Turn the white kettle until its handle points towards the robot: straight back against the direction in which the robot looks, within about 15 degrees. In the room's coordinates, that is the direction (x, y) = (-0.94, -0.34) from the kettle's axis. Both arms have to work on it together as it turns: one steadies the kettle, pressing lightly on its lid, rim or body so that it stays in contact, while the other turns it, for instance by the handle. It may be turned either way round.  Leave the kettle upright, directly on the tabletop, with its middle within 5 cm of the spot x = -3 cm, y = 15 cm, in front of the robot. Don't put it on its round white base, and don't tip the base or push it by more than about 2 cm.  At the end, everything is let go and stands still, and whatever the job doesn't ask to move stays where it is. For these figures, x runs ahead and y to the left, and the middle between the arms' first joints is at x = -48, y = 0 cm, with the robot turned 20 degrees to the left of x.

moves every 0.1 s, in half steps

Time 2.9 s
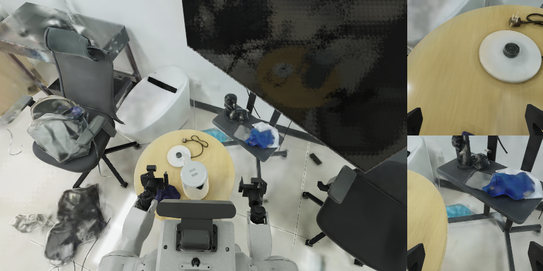C560 R555790354502537593600500498089e547780195 L434788360502558581600498499089e403780214

R496470500500490500460 L504498502502510498460
R490446499498482500460 L510502501504520496460
R494430500500480496460 L506504500506522498468
R488430501500478496460 L504506502506522498489e411462512
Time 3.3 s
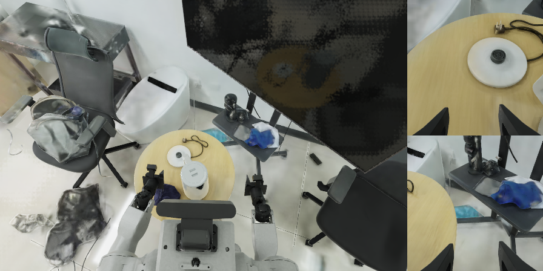C560 R553779353491537592600500510030e554780197 L436786362513553584599496487043e395776215

R476436497498474498462 L510510501504524498500e407458516
R478448497498480498478 L508506503504524500500e421462519
R474448496500480496500 L512504503504526498500
R462448494498474498500 L516502507506526496500
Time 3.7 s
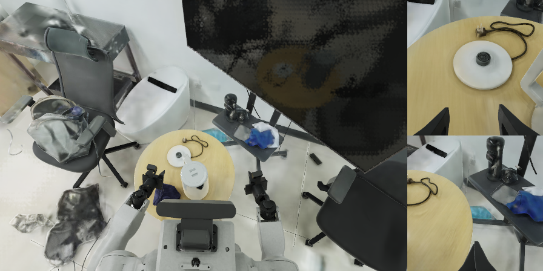C560 R548767352477539589597500525000e564781201 L439786362529549582595495470042e381770219

R468458496498478498500 L514506505504520498500
R464460496500480496500 L513502509504520498500
R451462491498476496500 L521498511506526496500
R455472493498478498500e558494530 L517502509504520498500
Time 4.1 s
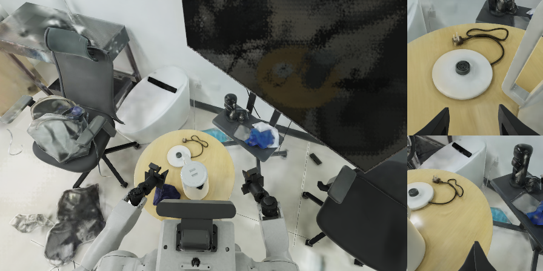C560 R539759350463540584591500541000e573780206 L443785364544545578589494454042e374766224

R456472495500480498500e562492534 L513500511506518500500
R445476491498478496500 L523498511508524496500
R449480491498480496500 L519502509504522496500
R449480493500480498500 L511500513504520500500
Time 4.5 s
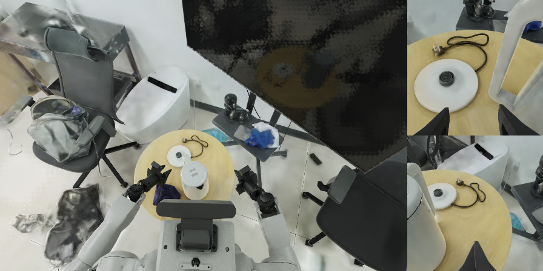C560 R530753349452541578585499553000e583780214 L448784366556541572580494441042e369763229

R437484490498476498500 L519498513506524498500
R441490492498478498500e545492547 L519498513506520498500
R445488493500480498500e547492549 L515498513506518498500
R441494492498478496500 L521498511506524496500
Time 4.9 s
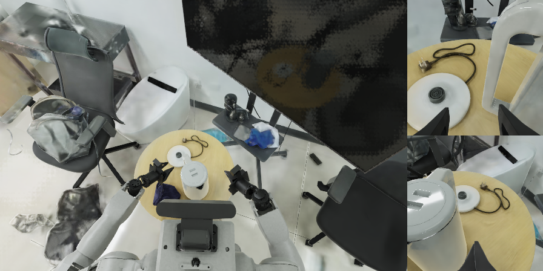C560 R517751346440542568575500566000e589779222 L452783368568536564569496428042e366762236

R441496492498480496500 L517500511506522498500
R439498494500480498500 L511498515506518498500
R435502492498480498500e528494556 L515498513506520496500
R439506492498480498500e530490558 L515500509506520498500
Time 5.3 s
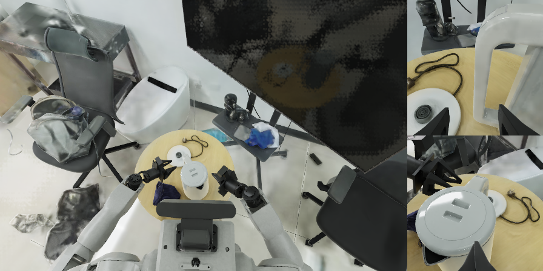C560 R502749342430543557564501577000e592779232 L456782370578531554557498418042e365761243

R472502500500490496500 L505500510504512500500
R478506503500492496500 L502500508502508498500
R470512498498490498500e518492531 L506504504502510498500
R468512496498490498500e522488535 L508506500502510498500
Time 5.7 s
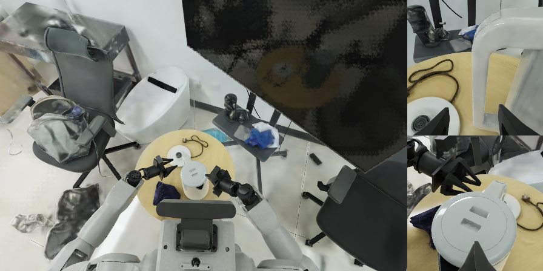C560 R496750341426544551558501582000e595778239 L457781371582529549551500414042e365761247

R480508501500494496500 L504502502502508498500
R486506503502496498500 L502502502500506498500
R486508501500496500500 L504506502500506500500
R486510499500496498500e523486523 L504506500
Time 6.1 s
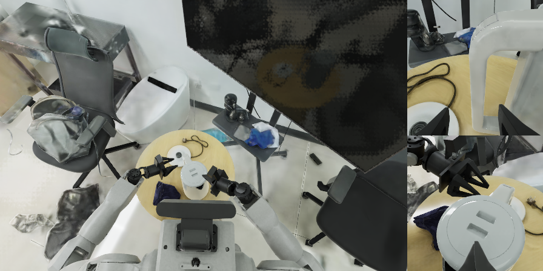C560 R492750341425544549555500584000e597777243 L458781372585528545547501412042e365761249

R484510499500496498500e528482528 L504504500500504500500
R490506503500496498500 L504504500500506498500
R494506506500498498500 L502506500
R494508504e513492515 L500504502
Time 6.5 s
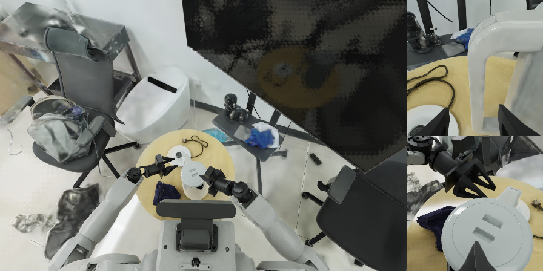C560 R490750341424544547553500585000e600775247 L458781372586527543545501410042e365761250

R496508502e513492509 L502504498
R502506504 L502506498
R504508504 L502506498
R502508502 L502506498
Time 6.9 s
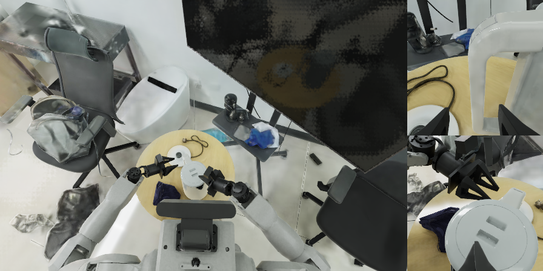C560 R489750340423544546552501585000e601774248 L458781372586527543545501410042e365761250

R502508502 L502506498
R502508502 L502506498
R502508502 L500504498
R502506502 L500504498
R500504502
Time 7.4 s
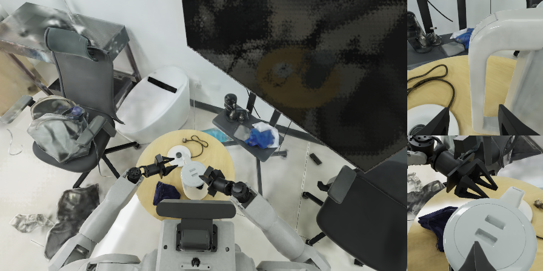C560 R490750341424544547552500585000e601774248 L458781372586527543544501410042e365761251

hold
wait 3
R494524504 L527512508
R489546509 L553524517500502500500
R490544507e516490505 L551516515
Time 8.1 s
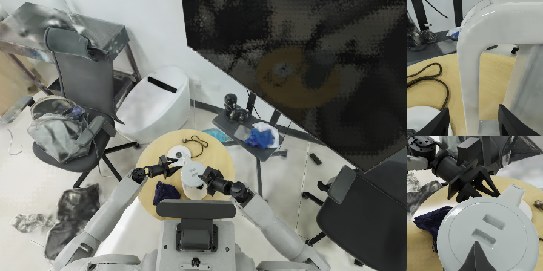C560 R488756342424544547553500585000e601774247 L465786372587528541543500410042e369764253

R494536506e521486509 L548508525
R497534510 L550516533
R497524510 L542514533
R494522506 L539506520502500498494
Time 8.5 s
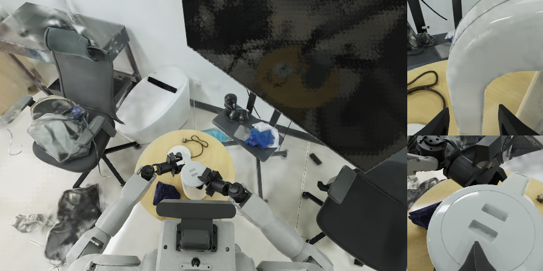C560 R487762343424545547553500585000e604772248 L474788377587527541543501410041e376769258

R490518503e511492513 L527504516502500500494
R494518502e517488511 L511506511500500500470
R504520500 L502500506500500500473
R519518509 L494496506500484500486
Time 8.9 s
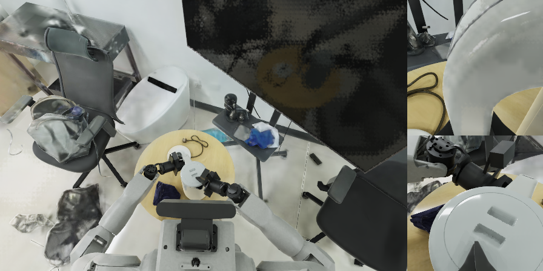C560 R485763343422542547551500586000e606771250 L475790379586528543544501410019e379771258

R527516516 L487496509500470500491
R534516524e531476514 L485494509502460498491
R536516528e533474518 L484496505502462498491
R536516532498500494500 L484498503500462498490
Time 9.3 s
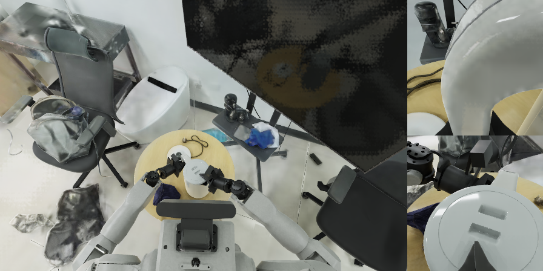C560 R491763348422542547551500586000e610767252 L472790380573528563565501424019e382774250

R534514538 L484500501500462498490
R530514538 L482498499500460498490
R528514538 L482496499500460498490
R524514539 L484496497500460498490
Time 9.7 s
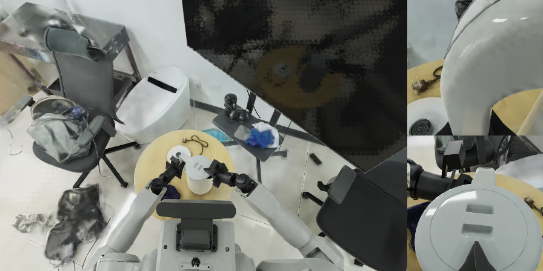C560 R495763355422542547551500586000e612765255 L468790381553528580583501445019e390778241

R523514541 L484496497500462498490
R521514543e510486531 L484498495500462498490
R517514543e508486532 L484498495500462498490
R515516541 L486496493500460498490
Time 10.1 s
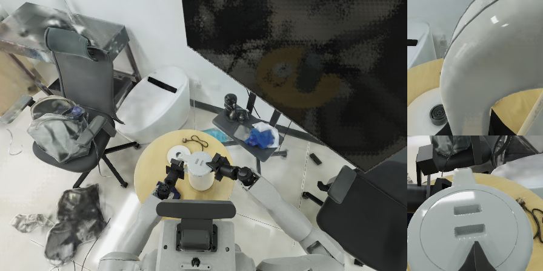C560 R498763363422542547551500586000e613763261 L465790380529528591595501469019e402783233

R513514543 L486494493500460498490
R507514544 L486494493502460498490
R503514544 L485496491502460498490
R502514532 L498498494500494498516
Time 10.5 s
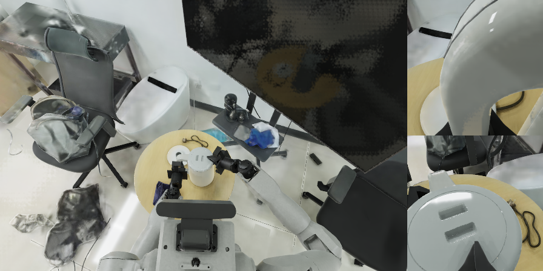C560 R499763371423542547552499586000e612763266 L463790378506528596600501494021e413786228

R501514518 L508496500500526498516
R498514504 L506498502500544500512
R500516500e506492506 L494496504502540504500
R500516498e510490505 L496496504502540502500
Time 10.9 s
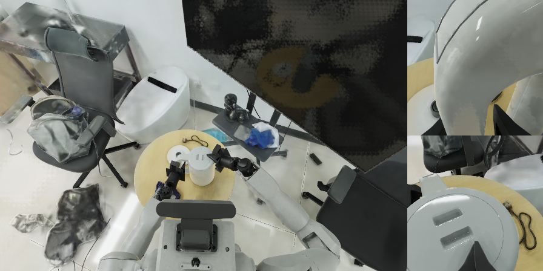C560 R499763373423542548552499585000e611763268 L465790378532528591594500467034e401782231

R500516496 L498496504502540502500
R504516496 L500496502502540502500
R504516496 L498496502502538502500
R502518496 L500496500502538502500
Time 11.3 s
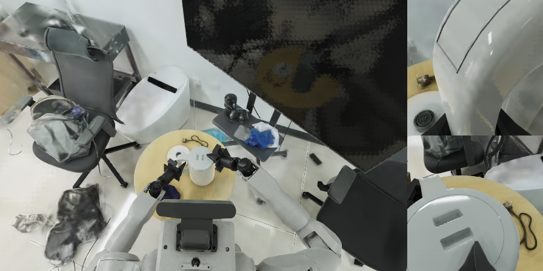C560 R498763373423542548552499585000e612762268 L466790377557527578581500441034e387777238

R502518496 L502498500500540502500
R502516496 L503498490500540502500
R502516496e510490503 L507498480500540502500
R502516496e510490503 L509496453502534500500
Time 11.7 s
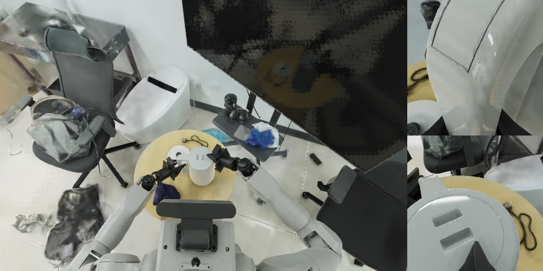C560 R498763373423542548552499585000e613762269 L467790375575528560562502422034e377771245

R504516494 L514496431502532500500
R504516496 L513498445500520498500
R502518496 L520500443498506498500
R502518496 L528500434498498498500
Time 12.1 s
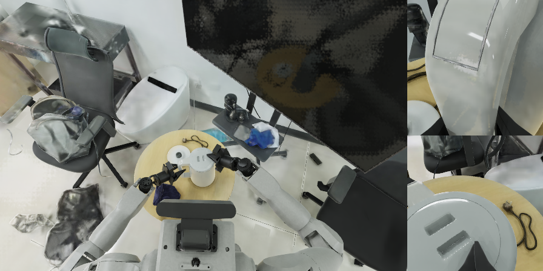C560 R499763373423542548552499585000e613761269 L468789366580527554555503417035e372767243

R502516496 L535500418498498498500
R502516494 L541502421498498498500
R502518494 L546502427498496500500
R502518494 L548502431
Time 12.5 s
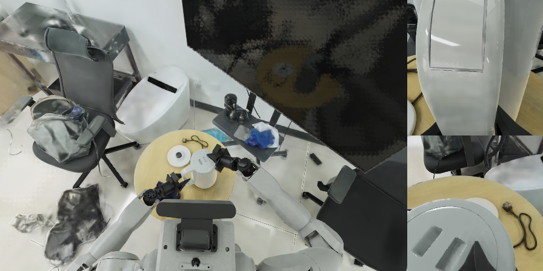C560 R499763373423542548552499585000e613761269 L475789353578527557558503419035e372767233

R502518494e508490503 L556502434498498498500
R502516496e510490503 L561502442498494498500
R504516496 L563500448498496496500
R504516496 L571498452496498496500
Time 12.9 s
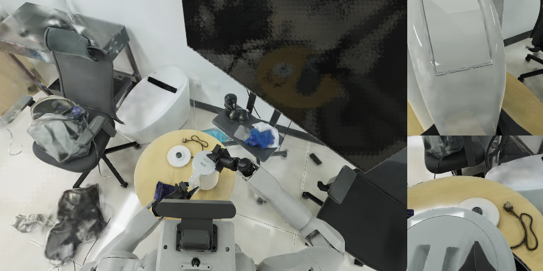C560 R498763373422542547552499586000e614759270 L486790343575527560561503421035e378769226

R502518496 L570498466498494498500
R504516496 L568494470
R504516496 L573494477498494498500
R504518498 L575496487498492498500
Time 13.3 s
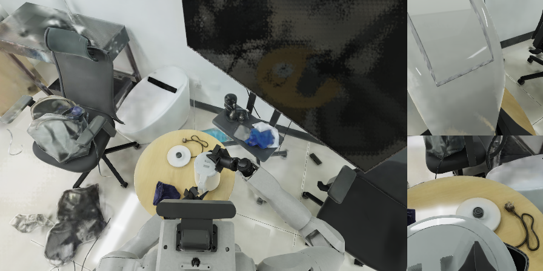C560 R498763372422542547551499586000e614759270 L499790338572528564566502425035e387774223

R504516498 L552494491
R504516498 L532492496500496496500
R506518500 L518498501500492500500
R506502500e508490505 L498494500500494500515
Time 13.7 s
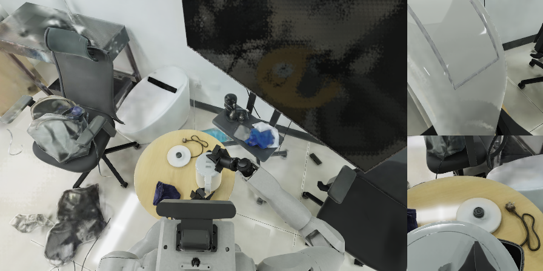C560 R498763372422542547551500586000e615759270 L506790338570527566568501427038e393777221

R506488500e511486509 L482490495500498498515
R519470489498500496540 L459482479500500500519
R531450482500500498540 L446478461500500502511
R535444480500500500540 L451474451500500502506
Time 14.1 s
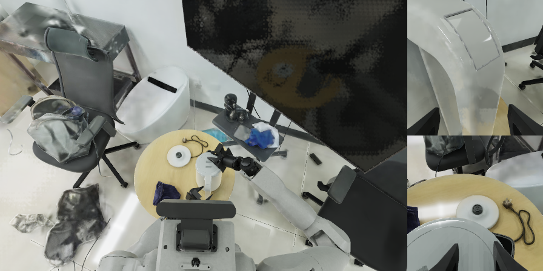C560 R502757371423544547552500585036e619756270 L499785333570527566568501427059e388774217

R523468485500500500540 L470486464
R523486481498500498540 L476486475498500500530
R525494476496500498532 L477482481498500498530
R527492478498500498516e535466484 L479474483500500500517
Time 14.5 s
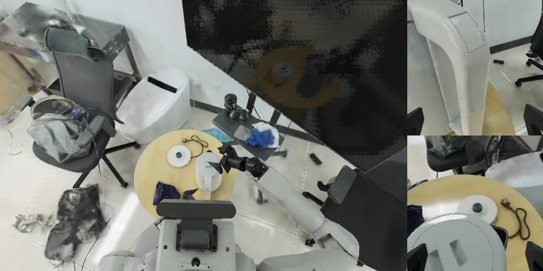C560 R507753367424545547552500585087e623751267 L494782328570527566568500427088e382769213

R525490484500500500505e533466488 L481482483
R521492491 L485488483
R513492491 L487490487
R509492489 L488490493
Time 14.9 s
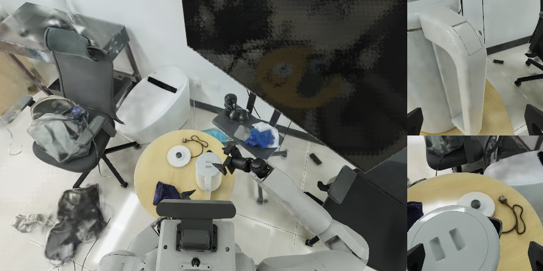C560 R511751366424545547552500585089e628747265 L492780325571527565568501427089e379766211

R509496487 L490490493
R513496489 L490490493
R511496491 L489490491
R506496494e512484499 L492494495
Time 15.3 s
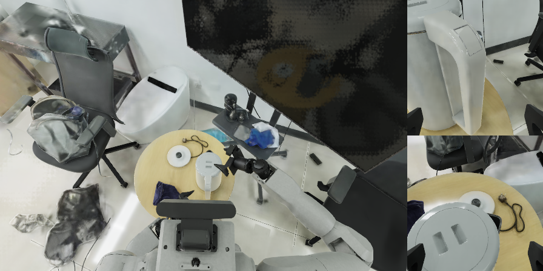C560 R513750364424545547553500585089e630745263 L491778324570527565568501427089e377764210

R502500496e508488502 L496498498
hold
L498496502
L498498502
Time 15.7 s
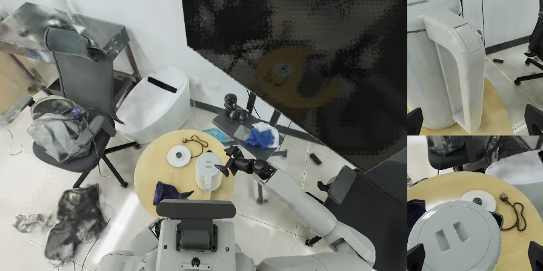C560 R513750364424545547552500585089e631743263 L490778324570528565568501426089e377764210

L498496500
L498496500
L498498502
L498498502
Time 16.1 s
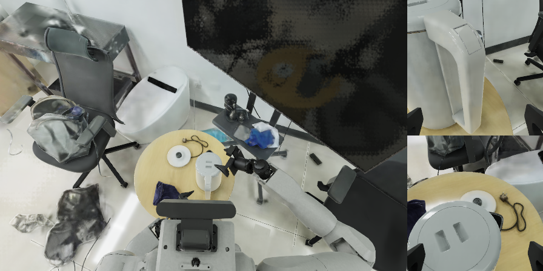C560 R513750364424545547552500585089e631743263 L490778324571528565568501426089e377764210

L498498502
hold
L498498500
hold
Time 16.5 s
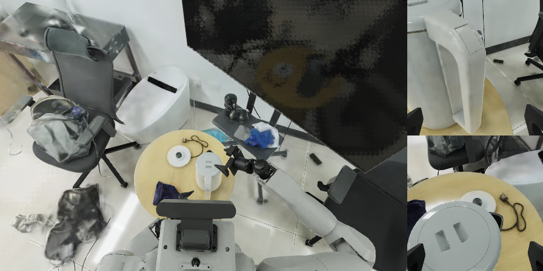C560 R513750364424545547552500585089e631743263 L490778324570528565568501427089e377764210

hold
hold
hold
